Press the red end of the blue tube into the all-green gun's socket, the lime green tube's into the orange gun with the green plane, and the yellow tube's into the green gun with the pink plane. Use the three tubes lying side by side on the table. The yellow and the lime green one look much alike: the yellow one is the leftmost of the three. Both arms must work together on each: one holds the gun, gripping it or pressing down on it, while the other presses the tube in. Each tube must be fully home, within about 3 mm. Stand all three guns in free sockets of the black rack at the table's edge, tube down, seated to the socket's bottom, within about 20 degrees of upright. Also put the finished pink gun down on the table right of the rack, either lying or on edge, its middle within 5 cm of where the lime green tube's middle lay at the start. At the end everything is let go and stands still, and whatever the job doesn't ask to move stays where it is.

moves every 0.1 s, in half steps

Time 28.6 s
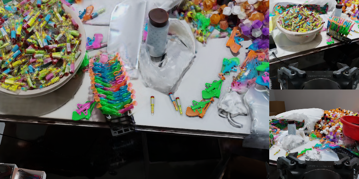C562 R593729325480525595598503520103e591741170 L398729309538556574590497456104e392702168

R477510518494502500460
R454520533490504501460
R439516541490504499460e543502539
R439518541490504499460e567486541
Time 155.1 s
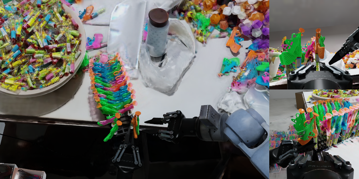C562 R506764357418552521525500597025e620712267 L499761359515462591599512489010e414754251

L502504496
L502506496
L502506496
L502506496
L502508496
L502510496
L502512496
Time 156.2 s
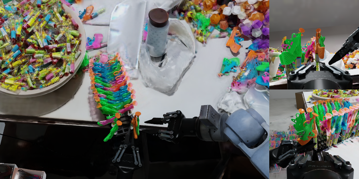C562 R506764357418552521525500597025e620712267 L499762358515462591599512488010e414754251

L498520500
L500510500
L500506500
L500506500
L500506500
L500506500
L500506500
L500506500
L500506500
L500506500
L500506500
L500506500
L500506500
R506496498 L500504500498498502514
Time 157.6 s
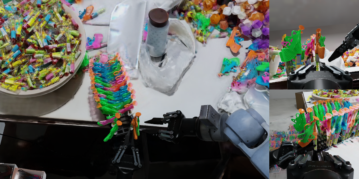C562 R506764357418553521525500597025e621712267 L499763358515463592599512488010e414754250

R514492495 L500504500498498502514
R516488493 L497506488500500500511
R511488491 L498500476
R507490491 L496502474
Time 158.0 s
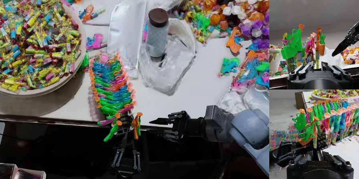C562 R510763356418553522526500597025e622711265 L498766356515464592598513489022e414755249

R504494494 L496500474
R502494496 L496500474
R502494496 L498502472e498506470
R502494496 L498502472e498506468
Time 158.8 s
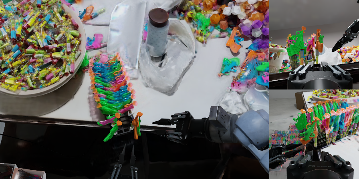C562 R512762355418553522526500597025e624710264 L496770346515464592598513489022e412756241

R506492494 L494476478e484496473
R506492494 L494470478500502500500e482494469
R504492494 L491470481
R502494496 L493474486
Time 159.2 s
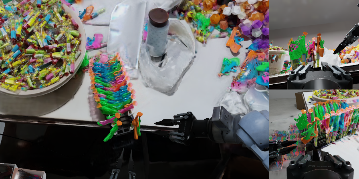C562 R513761354418553522526500597025e625709262 L495766341516466592598514488022e408754236

R502494496 L496470494502502498500
R502494496 L496464500
R502496496 L496458502
R502496496 L496458502502502500500
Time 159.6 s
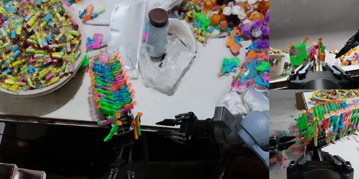C562 R514760354418553522526500597025e625709262 L494761340517466592598514487022e405753236

R502496496 L494458504
R502494494 L494458504502502500500
R502494494 L498456502
R502496496 L496460502e490492495
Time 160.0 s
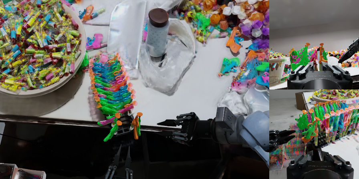C562 R515760354418553522526500597025e626709261 L494756340519466592598515486022e402750236

R502498496 L496460504504502498500
R502496494 L494462504
R502496494 L494460502502502500500
R502498494 L496456502
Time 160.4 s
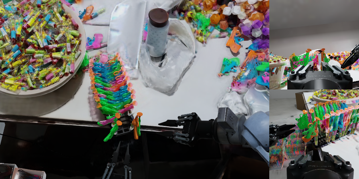C562 R516759353418553522526500597025e627708260 L493750341520467592598515484022e399748236

R502498494 L496456504
R501498492 L498456504502502498500
R499498492 L496456504
R499500492 L496456502502502500500
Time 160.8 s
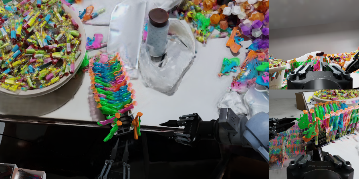C562 R517759353418553522526500597025e627708260 L492745341521467592597515483022e396746236

R501500492 L496458504
R503498492 L496456506502502500500
R503498492 L496456506502504502500
R501498492 L494454504
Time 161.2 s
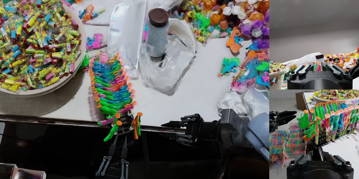C562 R518759352418553522526500597025e628707259 L492739342523469592597517481022e393743237

R501500492 L494454504
R501500492 L496454504502502500500
R501500492 L496460504
R501498492 L497458508502502502500
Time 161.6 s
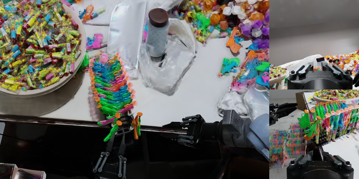C562 R519759351418553522526500597025e628707258 L491734343524470592596518480022e390740238

R503498492 L497460510500504504500
R503498490 L495454510500504504500
R503500490 L495454510500502504500
R503500490 L495454508500502504500
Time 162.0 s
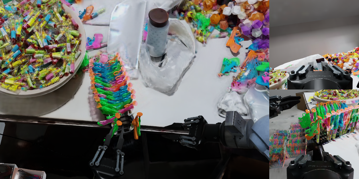C562 R520758350418553522526500597025e629706257 L490729345527473592595521478022e387737240

R501500492 L496464504
R501498492 L497466508502504502500
R503498490 L497468516498504506500
R505498490 L493458521499504508500
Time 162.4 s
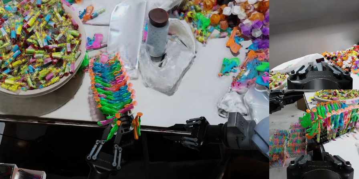C562 R522758349418553522526500597025e630706255 L489725347531478593594525475022e384732241

R505498490 L495456516499504508500
R505498490 L493462521497504510500
R505498490 L496468524497506512500
R505498488 L494466527497506514500
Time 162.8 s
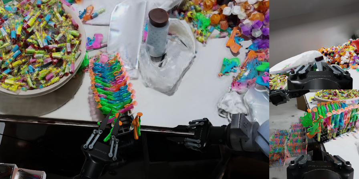C562 R523757348418553522526500597025e631705254 L488723352536486592590531470022e380726244

R505498490 L495470520497504510500
R505500490e501508492 L497474520499504510500e491482509
R505498490e501508490 L498484524497504512500
R505500490 L492482531495504514500
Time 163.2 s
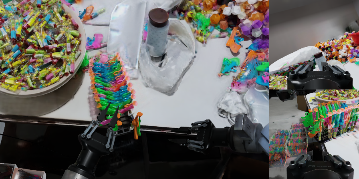C562 R525757347418552522526500597025e632706252 L487722356539493592587537466022e377722246

R505500490 L494482531495504514500
R501500492 L495478518501502508500
R501500492 L497484518499502508500
R503500490 L498492524495504512500
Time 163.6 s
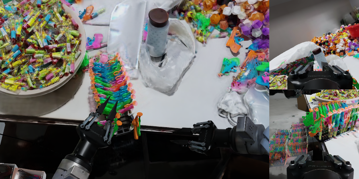C562 R526757346418553522526500597025e633705251 L487723361542503591581543461022e376718248

R507498489 L494484531497504514500
R505498490 L492486531495504514500
R501498492 L495484520499502510500
R501500492 L496482522499502510500
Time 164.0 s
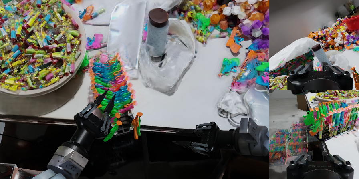C562 R528756345418553522526500597025e633704249 L486723366543512589576548457022e375715252

R503498490 L498490526495506512500
R505498490 L494484533495504514500
R505498490 L492484533495502516500
R503500492 L499480520499502508500
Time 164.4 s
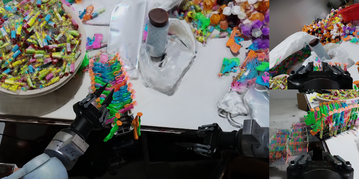C562 R529756344418553522526500597025e634704248 L485724371544522587570553452022e376713255

R503500492 L500484522499504508500
R503498490 L500492526495506512500e500474528
R505498490 L494486533495504514500e501470534
R503498490 L494488531495504516500
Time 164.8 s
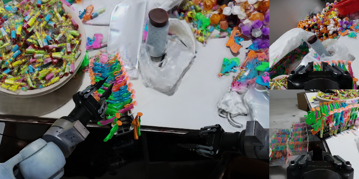C562 R531755343418553522526500597025e635703246 L484725376544532584562556446022e376709261

R501500492 L498486522499502510500
R501500492 L500486522499502508500
R503498490 L500494524495506512500e504470532
R505498490 L498488532495506514500e505460538
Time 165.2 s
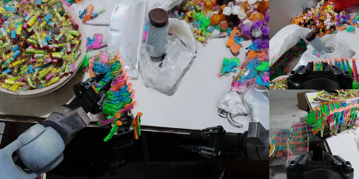C562 R532755342418553522526500597025e635702245 L483726380544539581556558441022e377706266

R505498490 L494490533493504517500
R503500492 L498488522499502510500
R501500492 L500486522499502508500
R503498490 L500494524493504513500e505436536
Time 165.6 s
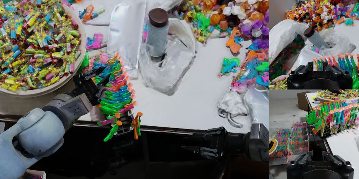C562 R533755341418553522526500597025e636701244 L482727385541548577550559437022e379699272

R505498490 L499488534495506516500
R505498490 L497488534495506516500
R501500492 L498488524499502510500e508442525
R501498492 L498488524499502512500e512444525
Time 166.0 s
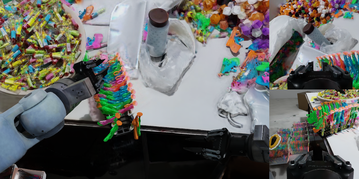C562 R535754340418553522526500597025e637701243 L481727390538555574542560433022e381686279

R503498492 L500494524495506514500
R505498490 L498490532493506517500
R505500490 L495490534493504517500e527438534
R501500492 L498488524499502510500
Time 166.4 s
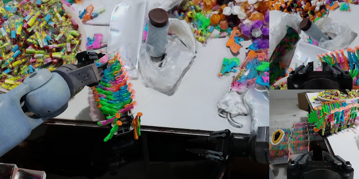C562 R536754339418553522526500597025e637700241 L480728395534564569534560428022e385677285

R501498492 L498490524499502510500
R503498490 L500498524495506512500
R505498490 L498492532495506514500
R505500490 L495494534495504514500e536444527
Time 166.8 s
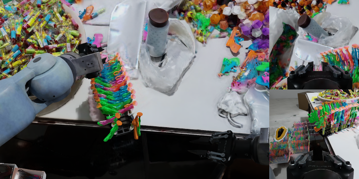C562 R537754338418553522526500597025e638699240 L479729399531569565527559424022e389672289

R503500492 L500494526497502510500e532444522
R501500492 L494496525497502510500
R501498492 L496502526497504510500
R503498492 L498502530497504512500
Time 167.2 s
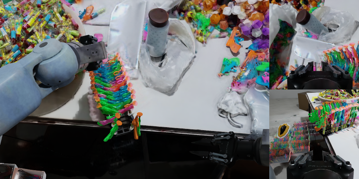C562 R539753337418553522526500597025e638698239 L478731404526575561521557420022e396663294

R503498492 L498502528497504510500e538462521
R503500492 L498502530497504510500e540458519
R501500492 L492500529497504510500
R501500492 L496502526497504508500
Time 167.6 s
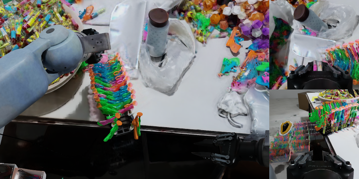C562 R540753336418553522526500597025e639698238 L477733409523579557515554418022e403658298

R501498492 L494506527499502508500
R501498492 L498508526499502508500
R501500492 L498512526497504508500e539478517
R501500492 L498512526497504508500e541478517
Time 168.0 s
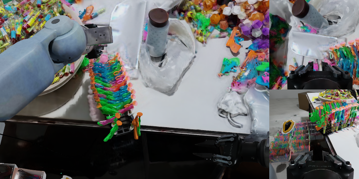C562 R541753335418553522526500597025e639697237 L477736414520582554511552416022e409656301

R501500492 L492508529499502510500
R502498494 L496508526499504508500
R500500494 L499506518498504504500
R500500494 L497508518498502504500
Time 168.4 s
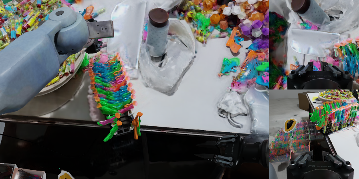C562 R542753335418553522526500597025e639697236 L475738418517584552508551414022e416655304

R501500492 L499512520498502506500
R501498492 L500518522496504506500e539498517
R501498492 L498518522496504506500e541500515
R502500494 L492514525499502508500
